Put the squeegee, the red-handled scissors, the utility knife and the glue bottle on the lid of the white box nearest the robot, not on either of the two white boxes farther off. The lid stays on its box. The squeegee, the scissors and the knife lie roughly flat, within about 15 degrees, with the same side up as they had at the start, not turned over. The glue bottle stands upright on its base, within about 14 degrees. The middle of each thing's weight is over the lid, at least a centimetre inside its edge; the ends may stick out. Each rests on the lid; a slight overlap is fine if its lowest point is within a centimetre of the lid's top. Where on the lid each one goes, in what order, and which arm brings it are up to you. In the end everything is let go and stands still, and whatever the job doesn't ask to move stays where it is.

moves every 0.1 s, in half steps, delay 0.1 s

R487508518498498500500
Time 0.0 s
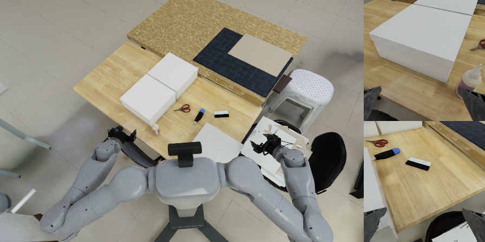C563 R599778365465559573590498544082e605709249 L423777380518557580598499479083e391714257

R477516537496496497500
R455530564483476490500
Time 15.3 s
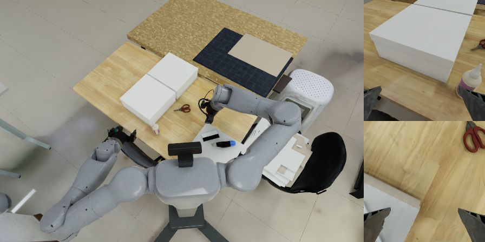C563 R528786406470595508524499597076e598693350 L423777380518557580598499479083e391714257

R427552605507530523506
R427556603507530523500
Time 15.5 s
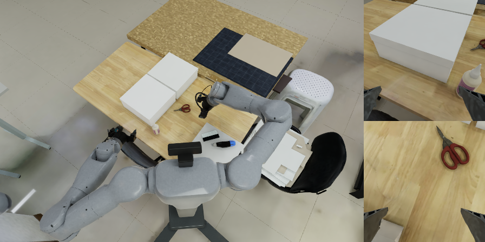C563 R521790418463592515535499594080e592699355 L423777380518557580598499479083e391714257

R433570590503524519500
R439580578504518513500
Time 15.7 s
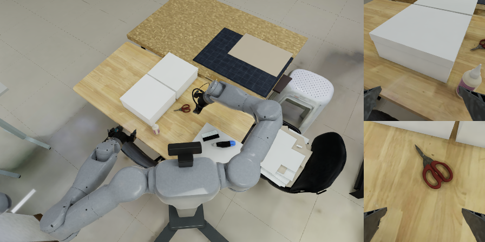C563 R515795428458588521543500590081e585706359 L423777380518557580598499479083e391714257

R459572545501510506500
R477560517
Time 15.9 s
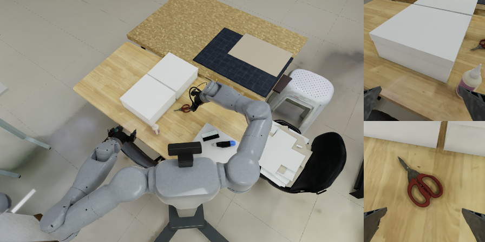C563 R510803434456587524547499588081e579711361 L423777380518557580598499479083e391714257

R491532505
R496514497
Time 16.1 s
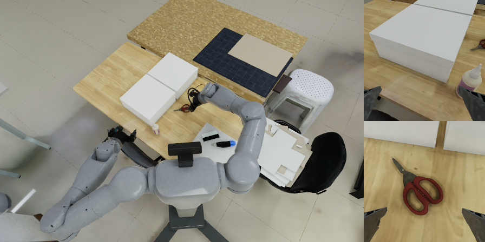C563 R509806435456587524547500588081e576714362 L423777380518557580598499479083e391714257

R498504498
R500504498
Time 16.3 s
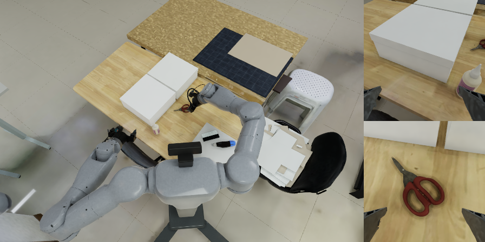C563 R509806435456587523547500588081e576714362 L423777380518557580598499479083e391714257

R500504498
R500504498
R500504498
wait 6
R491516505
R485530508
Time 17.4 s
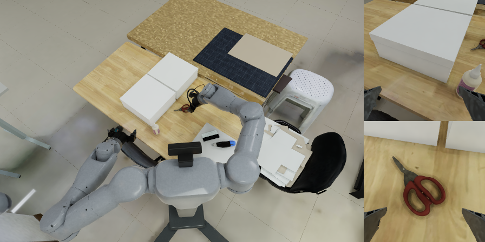C563 R509807435456587524548500588081e574715362 L423777380518557580598499479083e391714257

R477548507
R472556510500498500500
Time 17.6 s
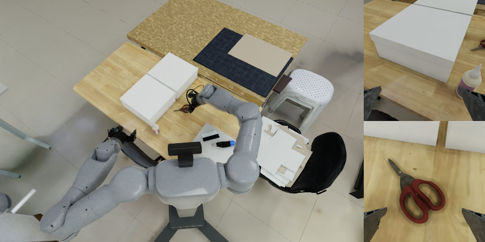C563 R507811437456587524548500588081e570718363 L423777380518557580598499479083e391714257

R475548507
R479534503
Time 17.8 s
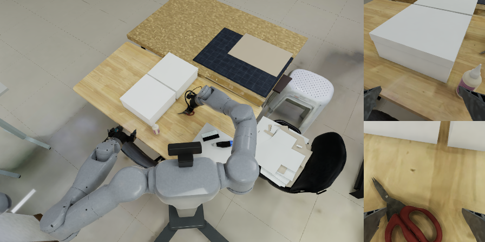C563 R504817437456586524547500588081e565721363 L423777380518557580598499479083e391714257

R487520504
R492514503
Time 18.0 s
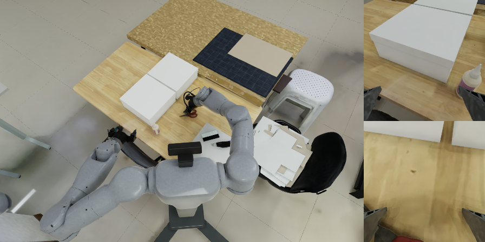C563 R503819438456587524547500588081e562723363 L423777380518557580598499479083e391714257

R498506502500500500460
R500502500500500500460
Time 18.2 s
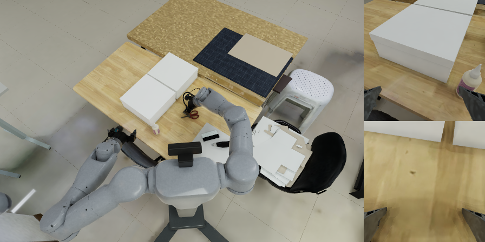C563 R502820438456587524547500588068e561724363 L423777380518557580598499479083e391714257

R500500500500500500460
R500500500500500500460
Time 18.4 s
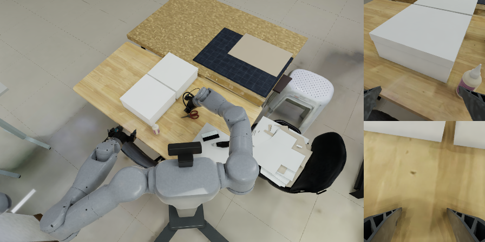C563 R502820438456586524547500588036e561724363 L423777380518557580598499479083e391714257

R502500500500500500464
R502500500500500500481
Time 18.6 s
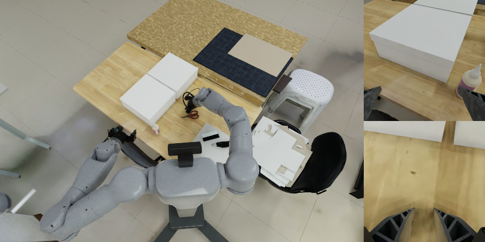C563 R502820438456586524547500588001e561724363 L423777380518557580598499479083e391714257

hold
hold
